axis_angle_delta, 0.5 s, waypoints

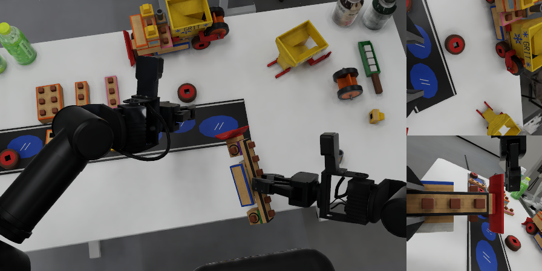R 322 -110 140, 38 82 -43, 34 -56 -76, 31. L 516 46 165, 42 -45 -79, -38 -88 29, 58. Camera 140 51 1113, 30 -5 -95, -16 -99 0

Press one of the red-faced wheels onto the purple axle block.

right position: 0.8 -2.2 -0.2; rotation: 0.36 0.92 -0.14 7.2; gripper: 0.0
left position: 3.3 -1.0 -6.4; rotation: 0.43 -0.87 0.24 11.6; gripper: 6.4
